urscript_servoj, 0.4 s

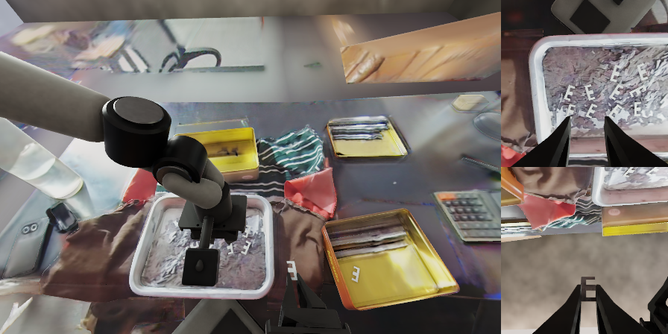R joints -76 50 -125 -119 -117 27 -30, 350 -22 210, 64 57 -51, -65 76 4, 12. L joints -63 69 -83 -128 -16 -1 -65, 317 121 204, -17 -14 -98, -64 77 0, 29. Torso joints 720. Base. Camera 280 -4 590, 42 41 -81, 67 -74 -3
servoj([-1.3265, 0.8713, -2.1850, -2.0760, -2.0481, 0.4714, -0.5268]) # right
rq_move(220) # right
servoj([-1.0944, 1.2089, -1.4452, -2.2298, -0.2846, -0.0200, -1.1274]) # left
rq_move(174) # left
set_torso([0.720])
set_base([0.000, 0.000, 0.0000])

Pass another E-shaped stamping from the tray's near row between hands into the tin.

servoj([-1.3257, 0.9387, -2.0293, -2.0568, -1.8829, 0.2772, -0.4094]) # right
rq_move(241) # right
servoj([-1.0638, 1.2227, -1.4966, -2.2283, -0.3952, -0.0400, -1.0725]) # left
rq_move(173) # left
